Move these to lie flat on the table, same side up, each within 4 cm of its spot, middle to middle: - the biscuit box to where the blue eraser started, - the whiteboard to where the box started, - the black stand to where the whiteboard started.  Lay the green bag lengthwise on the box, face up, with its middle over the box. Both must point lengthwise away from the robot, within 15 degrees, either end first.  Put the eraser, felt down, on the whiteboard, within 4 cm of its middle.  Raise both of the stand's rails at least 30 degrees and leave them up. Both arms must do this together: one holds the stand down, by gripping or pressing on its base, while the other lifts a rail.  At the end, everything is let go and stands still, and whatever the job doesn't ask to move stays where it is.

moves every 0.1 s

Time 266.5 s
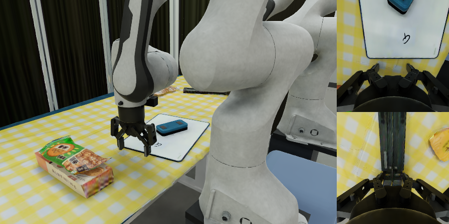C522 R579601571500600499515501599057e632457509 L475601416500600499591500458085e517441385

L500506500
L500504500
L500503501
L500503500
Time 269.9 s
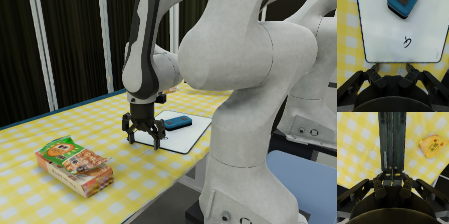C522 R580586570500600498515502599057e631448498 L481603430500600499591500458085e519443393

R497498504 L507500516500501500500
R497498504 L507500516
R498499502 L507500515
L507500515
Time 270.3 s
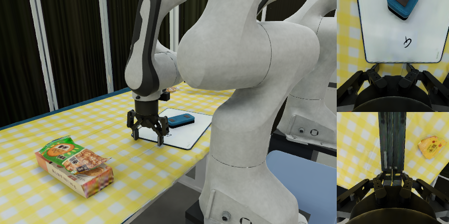C522 R579586571500600499515501599057e631448498 L484603437500600500590500457085e520444395

L507500516
L508500516
L507500516500501500500
L507500515
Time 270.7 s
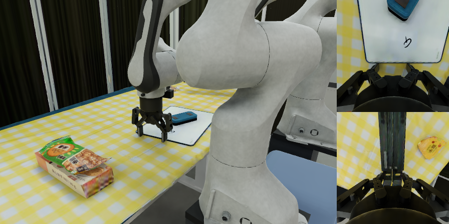C522 R579586571500600499515501599057e631448498 L487603444499600500590500456085e522445398

L507500515
L507501516
L507500517
L507500516500501500500
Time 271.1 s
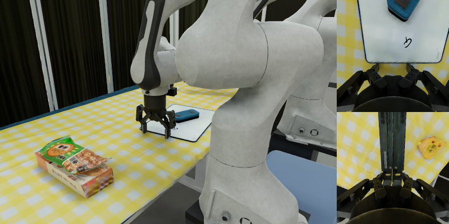C522 R579586571500600499515501599057e631448498 L490603449499600500590500456085e523446400

L508500515
L507500515
L508500516
L508500517499501500500
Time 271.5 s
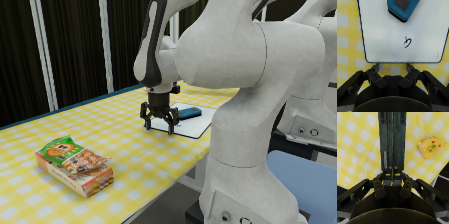C522 R579586571500600499515501599057e631448498 L493603457499600500589501455085e525447403

L507500516
L507500516
L507500515
L507500515500501500500
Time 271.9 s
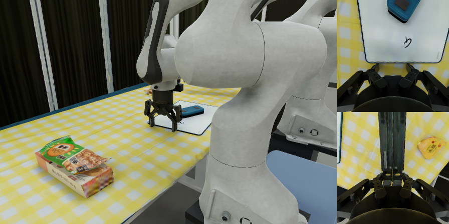C522 R579586571500600499515501599057e631448498 L496603463499600499589500454085e527449405

L507500516
L507500516
L508500516500501499500
L508500516
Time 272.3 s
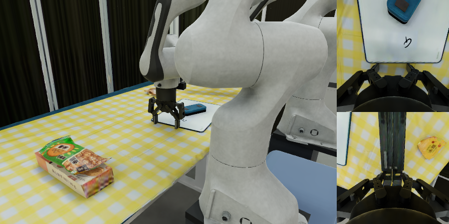C522 R579586571500600499515501599057e631448498 L499603470499600500588500453085e528450408

L508500516
L508500516
L509500516500501500500
L508500516
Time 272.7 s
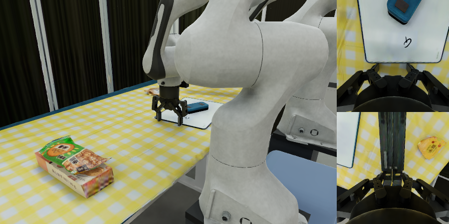C522 R579586571500600499515501599057e631448498 L502603476500600500588500452085e529452410

L508500516
L508500516500501500500
L505500509
L504500507
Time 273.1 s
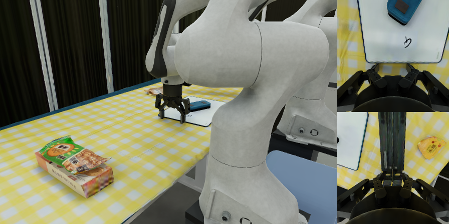C522 R579586571500600499515501599057e631448498 L505603481499600500587501451085e530454412

L504500508
L505500511
L504500507
L502500504499501500500
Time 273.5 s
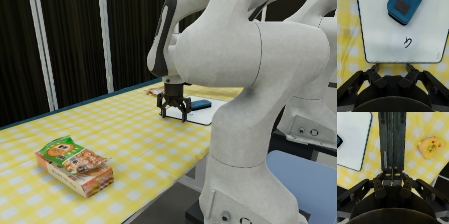C522 R579586571500600499515501599057e631448498 L506604484499600500587500451085e531455414

L502500504
L503500507
L504500508
L504500506
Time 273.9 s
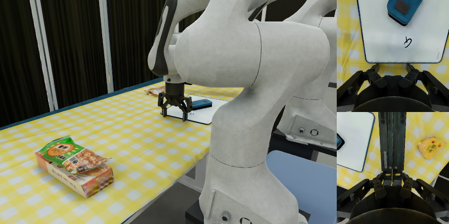C522 R579586571500600499515501599057e631448498 L507604487499600499587500450085e531455415

L502499504
hold
hold
hold
R494500487500498500490 L497487495500494500500
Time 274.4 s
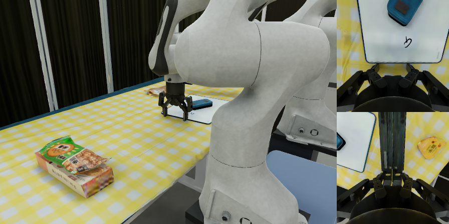C522 R579586571499600499514501599057e630448498 L507603487499600499588500452085e532455414

R487500474500497500490 L494474489500487500500
R484499465501496500490 L492464484500485500500
R486497468501497500490 L493467483500485500500
R487498470500497500490 L491477484500484500500
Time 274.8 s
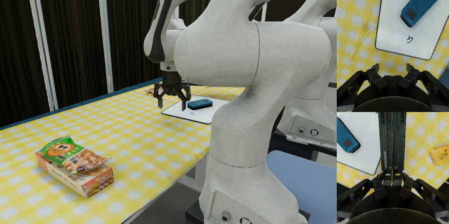C522 R572586558499600500509501600057e625444492 L504590482500600500596500473085e532447404

R487499470500497500490 L489482483500483500500
R486499469500497500490 L488486482500482500500
R486499469500496500490 L488489482500482500500
R486499469500496500490 L488492482499482500500
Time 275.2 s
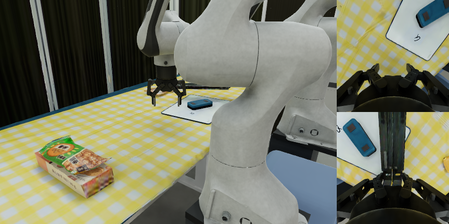C522 R566585545499600499503501600057e620440485 L498585475500600500600500501085e531443396

R486499470501497500490 L486493482499482500500
R487499469501497499490 L486492482500482500500
R486500469500497499490 L486492482500482500500
R487500470500497500490 L487493482500482501500
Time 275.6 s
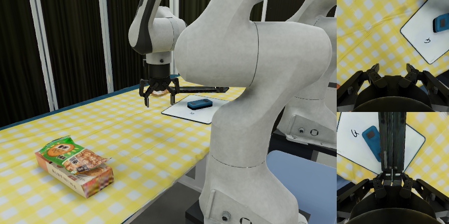C522 R560585532500600500498500600057e613438476 L492582468500600499596500529085e529441391

R486499471500497501490 L486493482500482501500
R486499470500497501490 L487493482500482500500
R485500469500496500490 L486493482500482500500
R486502469500496499490 L486493482500482500500
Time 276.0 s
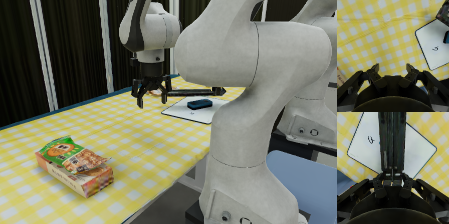C522 R553585519499600500492500600057e617438476 L486579461500600499584500554085e528439385

R486502469500497499490 L487494482500482500500
R486503469500497500490 L488496483500483499500
R485503468500497500490 L489497485499483499500
R485505468500497500490 L492498489499483496500
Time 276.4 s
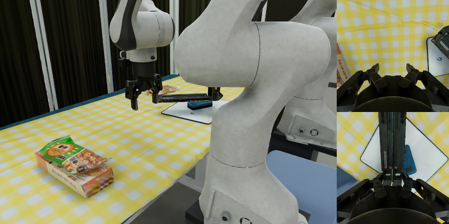C522 R547586506499600500487500599057e616437475 L480578454502600499566500575085e526438381

R485505470500497500490 L495499491498483493500
R485505470500497500490 L496499493498483492500
R486505470500497499490 L495500494498484493500
R486505470500497499490 L496501495499484493500
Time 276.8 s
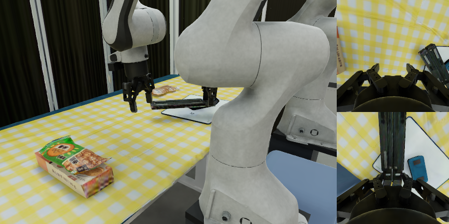C522 R541588493499600500482500598057e610437472 L478577451513599498545496589085e525438381

R485506470500497500490 L495501494499483492500
R485506470500497500490 L495501494498483492500
R486506470500497500490 L495501495498483492500
R486505472500497499490 L496502495498484493500
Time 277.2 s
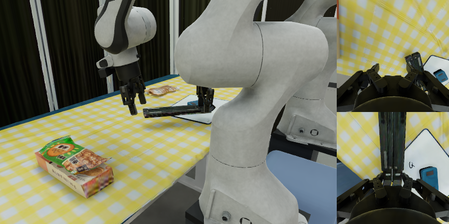C522 R535590480499600499477500597057e603437465 L476578448524597500520495598085e523439383

R484504472500497500490 L495502494499484493500
R484505471500497500490 L496501494499483493500
R485505471501497500490 L495501494499483492500
R486506474501496499490 L496501495498485493500
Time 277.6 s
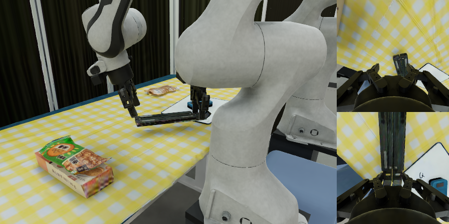C522 R529591467499600500472500596057e596438453 L474578445533594505494497600085e521440384

R487506477500497499490 L496501497499487494500
R491505484499498499490 L497501498499490495500
R495509492 L498501497500491496500
R498512496 L498501498499492497500
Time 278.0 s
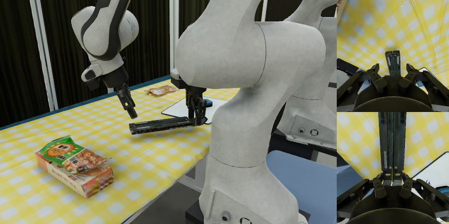C522 R525594460500600499470501595057e591440445 L472579444538592509478499598085e520440386

R499513499 L499500499500494497500
R497510498 L500501498500495497500
R498507497 L498501498500496498500
R499508500 L499501499500496498500
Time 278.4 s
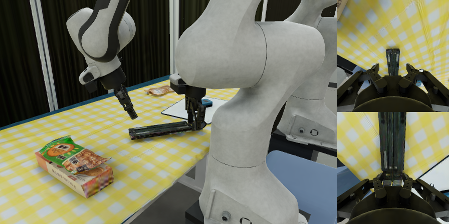C522 R525598459500600499470501595057e586443440 L472579443540591512471500596085e519441386

R499507500 L500500500500497498500
R499507500
R499507500
R500505501
